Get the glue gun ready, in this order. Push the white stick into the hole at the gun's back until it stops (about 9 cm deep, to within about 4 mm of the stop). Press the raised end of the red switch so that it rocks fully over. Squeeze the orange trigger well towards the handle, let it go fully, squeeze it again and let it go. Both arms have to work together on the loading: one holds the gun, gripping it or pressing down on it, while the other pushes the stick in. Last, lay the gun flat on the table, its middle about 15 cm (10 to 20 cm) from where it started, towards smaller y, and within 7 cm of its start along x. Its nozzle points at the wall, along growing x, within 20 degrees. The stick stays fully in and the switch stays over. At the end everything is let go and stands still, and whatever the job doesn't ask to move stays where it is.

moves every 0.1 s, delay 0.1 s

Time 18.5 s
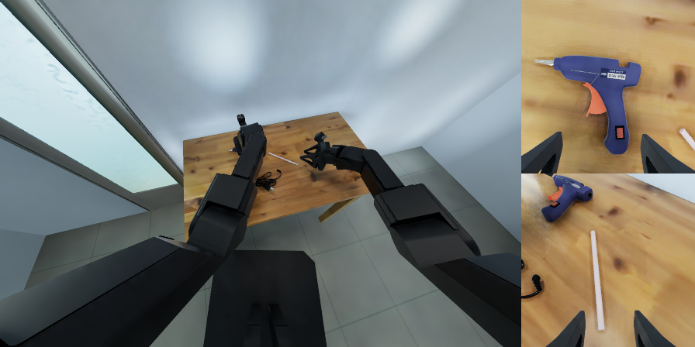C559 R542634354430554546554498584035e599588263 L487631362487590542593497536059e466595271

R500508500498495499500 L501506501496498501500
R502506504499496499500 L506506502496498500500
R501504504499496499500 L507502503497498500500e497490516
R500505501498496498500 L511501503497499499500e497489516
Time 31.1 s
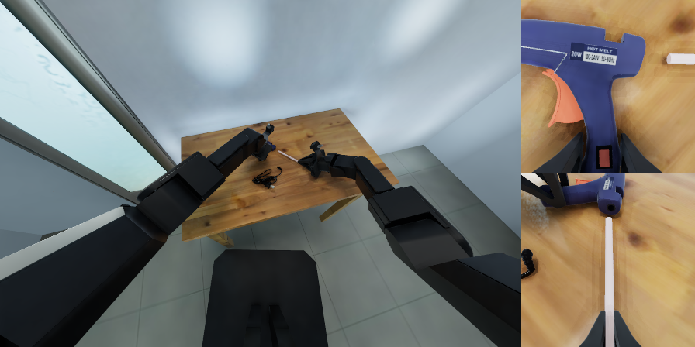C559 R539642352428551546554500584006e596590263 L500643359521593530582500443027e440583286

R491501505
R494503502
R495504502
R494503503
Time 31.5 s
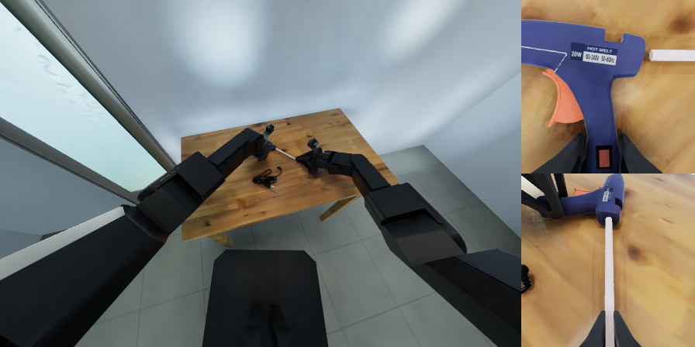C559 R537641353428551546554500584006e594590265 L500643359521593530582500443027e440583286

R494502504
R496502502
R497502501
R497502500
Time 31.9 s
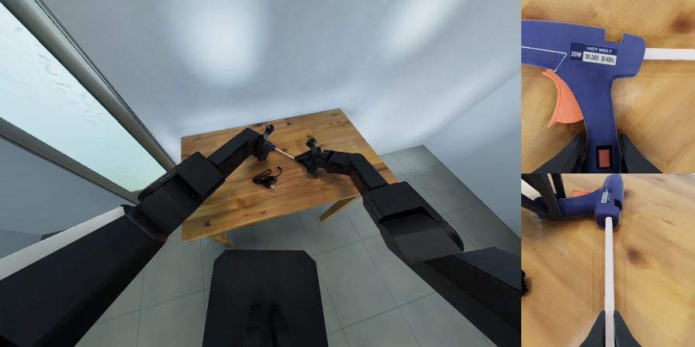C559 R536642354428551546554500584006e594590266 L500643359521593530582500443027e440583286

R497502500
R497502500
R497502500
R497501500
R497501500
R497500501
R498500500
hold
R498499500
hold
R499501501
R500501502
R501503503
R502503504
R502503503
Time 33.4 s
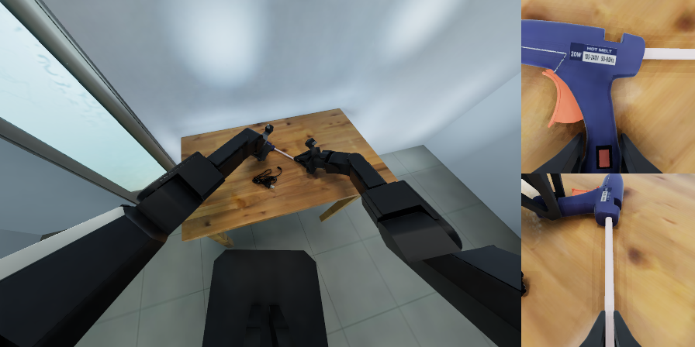C559 R535642355427551546554501584006e593590267 L500643359520593530582500443027e440583286

R501502503
R498501503500501499495
R496499503500502499495
R497498501500503499495
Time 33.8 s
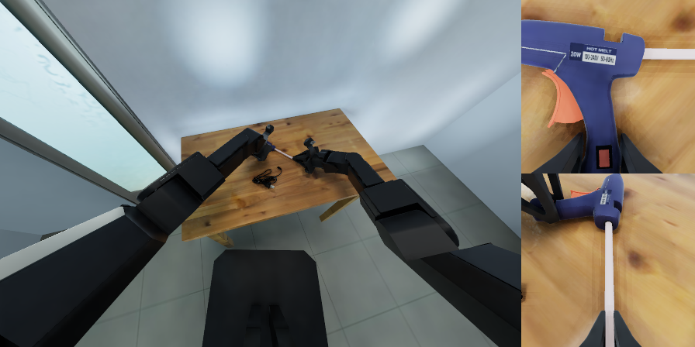C559 R533643356428552546554500584006e592590267 L500643359521593530582500443027e440583286

R498497499500503499495
R498496499
R497496500500503502495
R495496501500503502495
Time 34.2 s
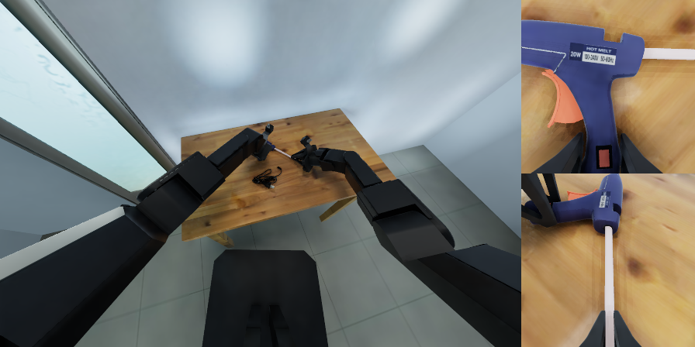C559 R532641356431555547555499583006e591591267 L500643359521593530582500443027e440583286

R496496501500503502495
R498497500
R500497500 L501501499
R500497500 L502501499
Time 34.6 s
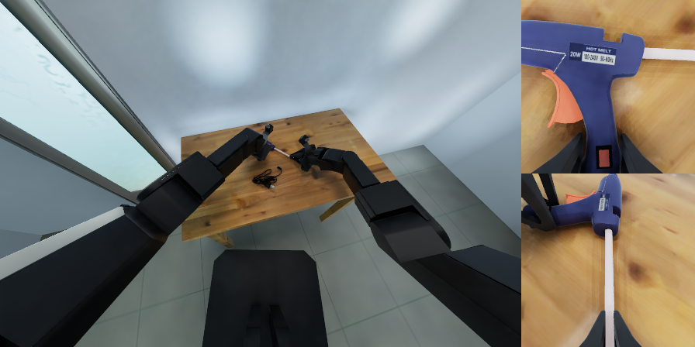C559 R531641357432555548557499582006e590591267 L500643359521593530582500443027e440583286

R500497500 L502501499
R501498500
R501497500
hold
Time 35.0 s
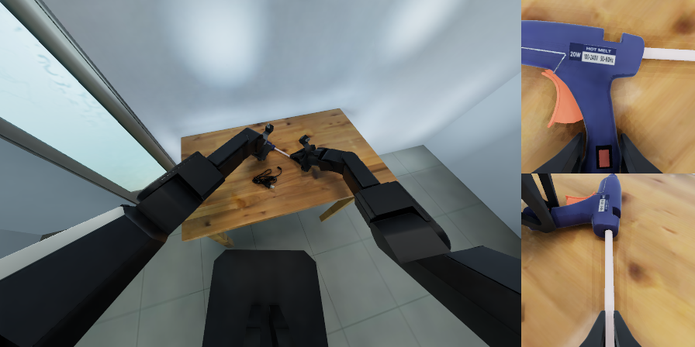C559 R531641357432555549558500582006e590592266 L500643359521593531582500443027e440583286

L500502500
L499503500
L499503500
L499503500
L499502500
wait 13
R493502505
R487503510500501500495
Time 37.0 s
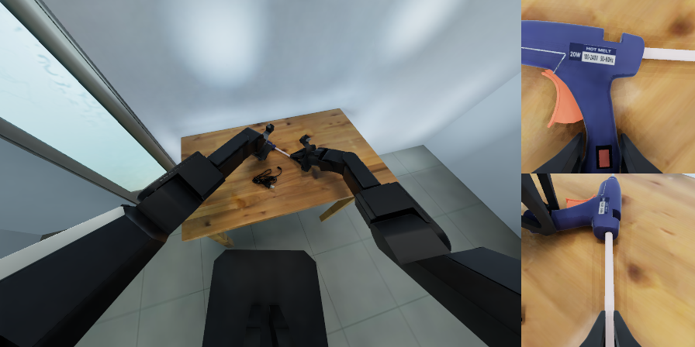C559 R531640357431554549558500581006e589592266 L501643359521593531582500443027e440583286

R482506512
R477504515 L499502500
R477504516
R476504517
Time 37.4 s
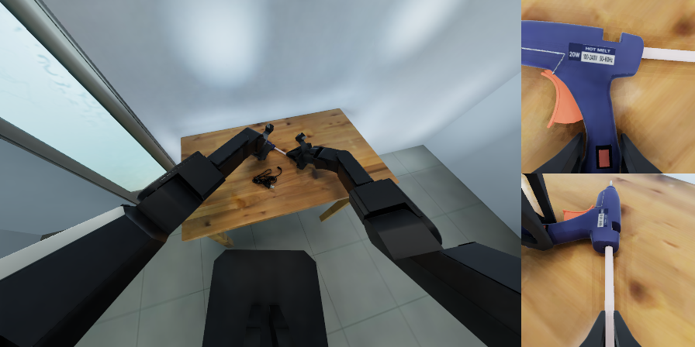C559 R525641361431552550559501581006e585591270 L500643360521593531582500443027e440583286

R476504516
R479504514
R482505511
R483504511 L504500498
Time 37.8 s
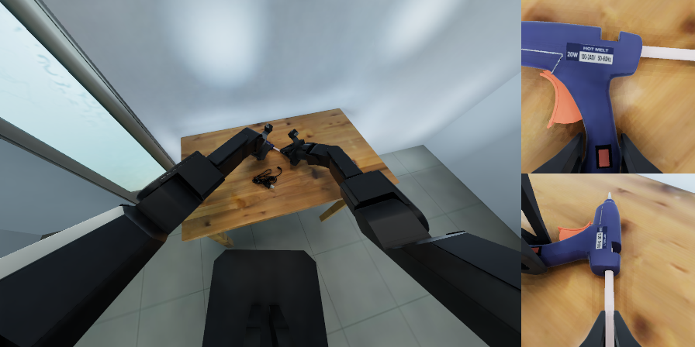C559 R519641365431552550559501581006e580589275 L499643360520593531583501444027e440583286

R485503510 L506500497
R489504507499500498495 L505500497
R490504507 L506500497
R490504507 L505500498
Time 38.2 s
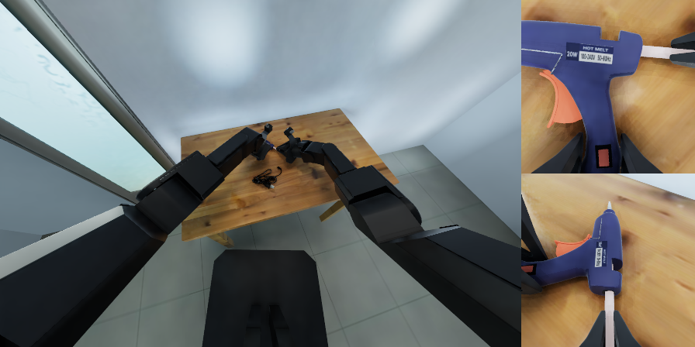C559 R516640368431552551560501580006e577588278 L499643360520593530583501443027e440583286

R489505506500500497495 L503501498
R490505505499500497495 L502501499
R492505503 L502501498
R493504503 L503501498
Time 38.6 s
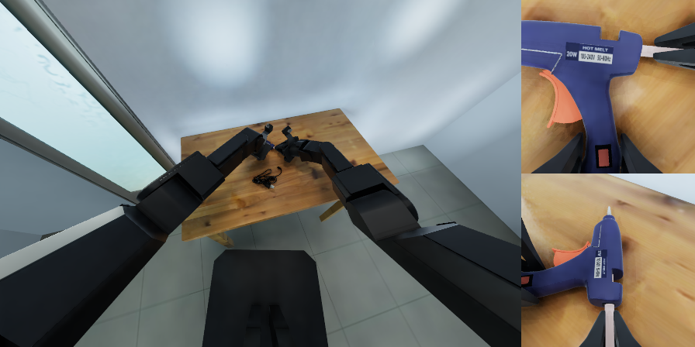C559 R515640369431552551560501580006e576588279 L499643360520593531583501444027e440583286

R493504503 L504501498
R493504503 L504500498
R493504503 L504501498
R493504503 L503501498
R493504503 L503501498
R494504503 L504500498
R496504502500500499495 L502500499
R498504501 L501501500
R498504501499500499525 L501501500500500500519
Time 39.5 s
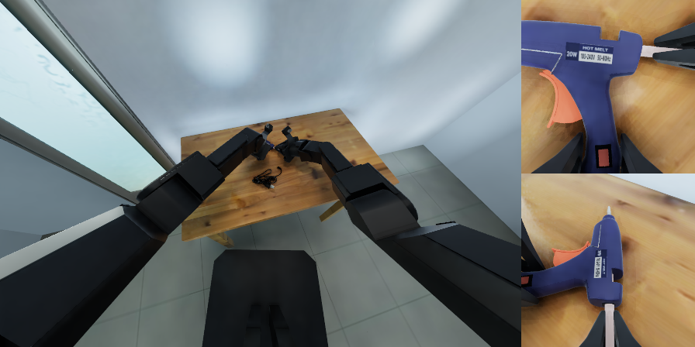C559 R515641369431551551560501580006e576588279 L499643360520593531583501444027e440583286

R498504501499500499525 L501501499500500500519
R499505501499500498519 L500500500500500500518
R499506501 L494500503
R499506500 L491500506
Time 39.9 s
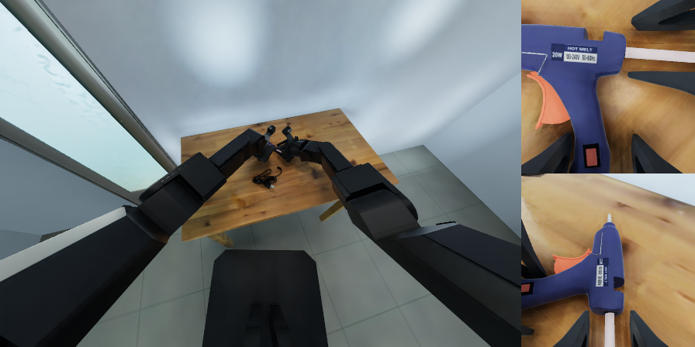C559 R514640369431551551560501580029e576588279 L502643358521593530581500442045e441583286

R499506500 L491500505
R499505500 L493500504
R507501496 L495485503498498501500
R512497492 L495472502496497502500
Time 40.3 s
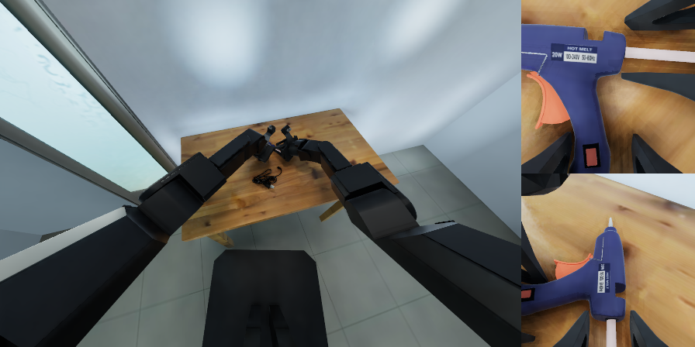C559 R514640369432553550560501580029e576588279 L500643357519594527582500443045e441583286

R513492491 L500465505499497501500
R519494488 L502473505498497501491
R523499486 L500486501496497502491
R521497488 L500493500495496502494
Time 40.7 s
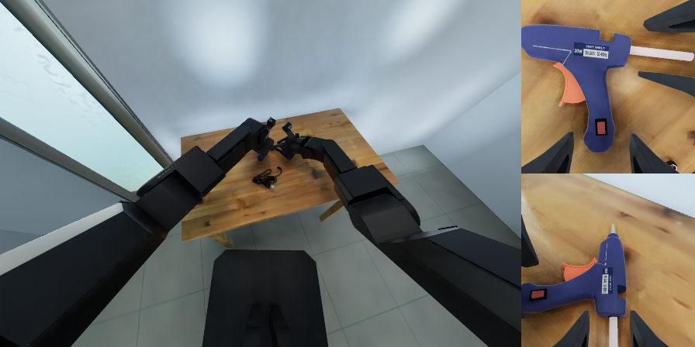C559 R516635367431552550559500581029e578590276 L499634358513597522584501446036e440581288

R514497493 L501496501497497501500
R512498493 L505498502498498500471
R513500492 L502502501497498500471
R516501491 L500505500496498501484
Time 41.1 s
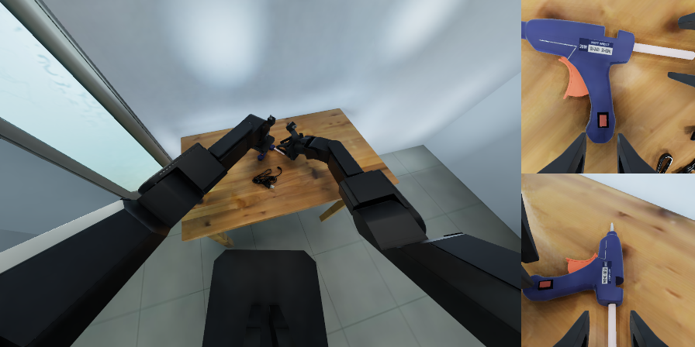C559 R518632365431551551559500581029e581591273 L500633357511597519585501448003e442580289

R516502492 L499506500496497501500
R514501492 L500505501497497501505
R513500492 L500505500497498501500e502494507
R513502492 L500504501498498501500e501493507
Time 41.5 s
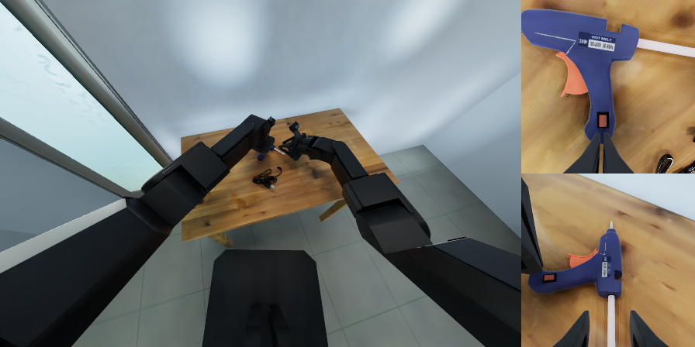C559 R520631364431551551559500581029e582592271 L500635356510598515587498451003e443579290

R512504494 L497503502
R510505495 L497503501
R509506495 L497504500
R509506495 L497504500
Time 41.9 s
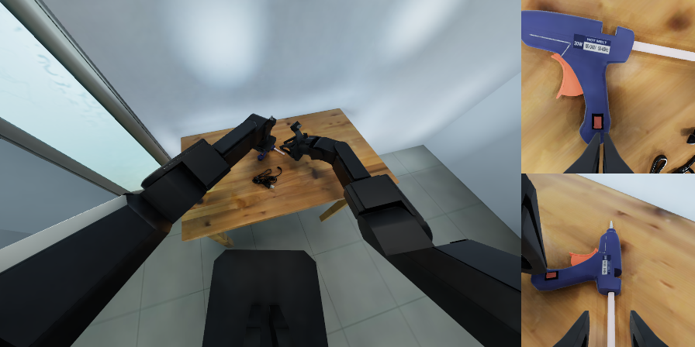C559 R521630363431551551559500581029e583592270 L500634357509598515587499451003e443578292

R509506495 L497504500
R507505497 L498503500
R503502499 L499502500
hold
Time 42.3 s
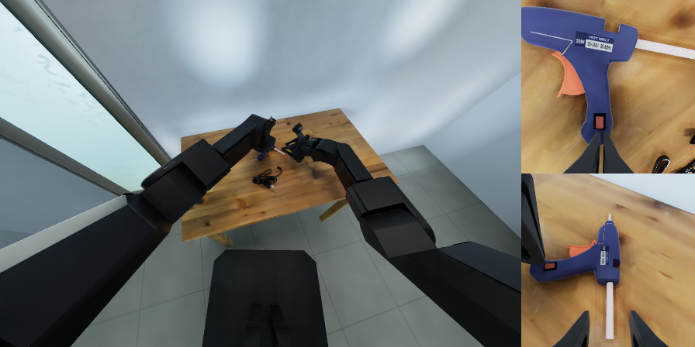C559 R523631362431552551560500580029e584592269 L500635357508599514587500451003e443578292

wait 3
L499506501
L497512502
L495513501
L496511499
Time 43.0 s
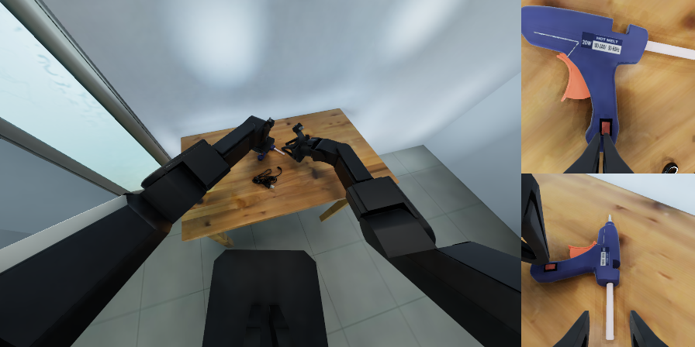C559 R523631362431552551560500580029e584592269 L498638358508599515588500452003e443578292

L499510497
L500512495
L501512495
L500514493
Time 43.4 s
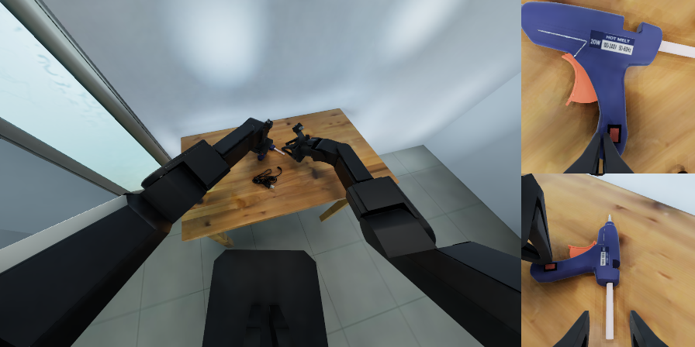C559 R523631362431552551560500580029e584592269 L498639359508598517588501452003e443578292

L499517491
L498519490497500500500
L498522488496500501500e500503498
L496524487496499501500
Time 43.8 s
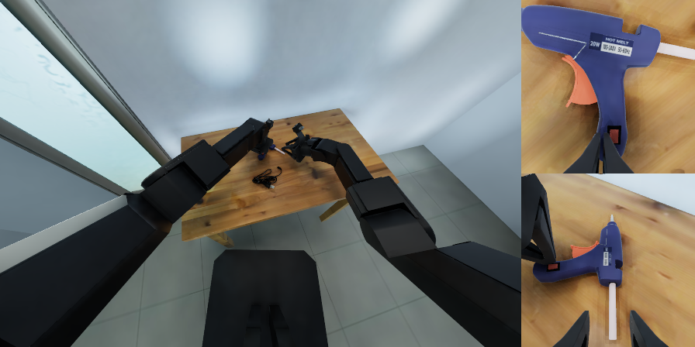C559 R523631362431552551560500580029e584592269 L499639360510598518587500451003e444578292

L494523486496500502500
L494523485495500502500
L495523484495500502500
L494523485495499502500
L494523485495499502500
L494523485495499502500
L493523485495499502500
L493523485495499502500
L493514485495499502500
L494505485495500502500
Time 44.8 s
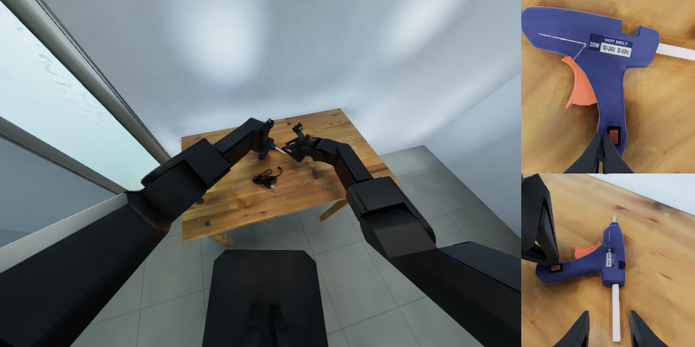C559 R523631362431552551560500580029e584592269 L499639360510598518587500451003e443577292

L499496486496501501500
L500488491
L505490498
L509495503
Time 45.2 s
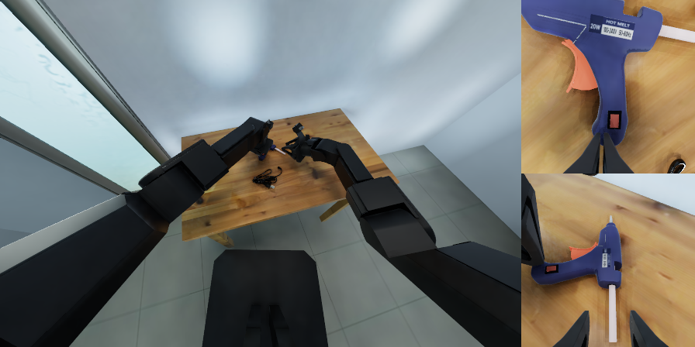C559 R523631362431552551560500580029e584592269 L498638356507599514587500451003e443577292

L510500503501500499500
L509501505
L511502503e509494507
L507501502e505495506
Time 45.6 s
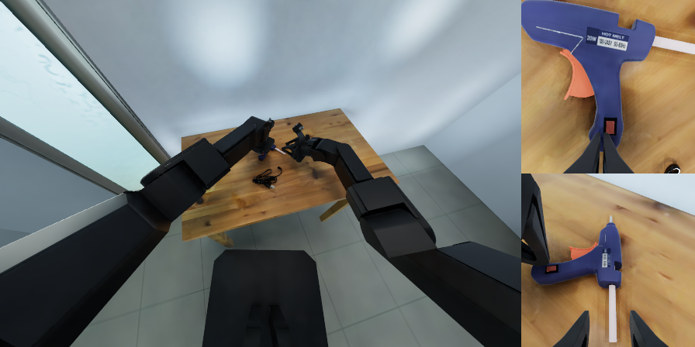C559 R523631362431552551560500580029e584592269 L500638358508599514588500452003e444576293

L502500502
hold
L502500500
L503500500
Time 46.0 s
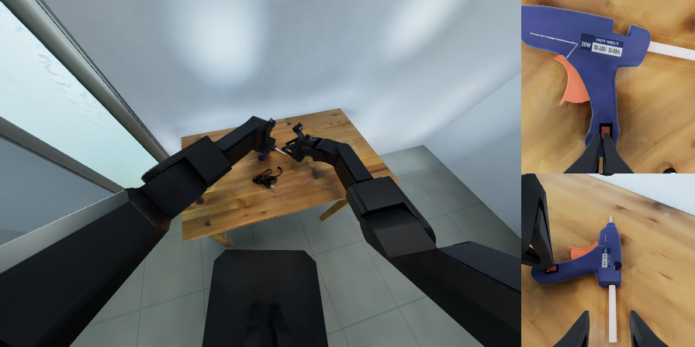C559 R523631362431552551560500580029e584592269 L500638358508599514588500452003e444575294

L503499500
L503499500
L502500500
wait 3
L502500497
L504500494
L504503494
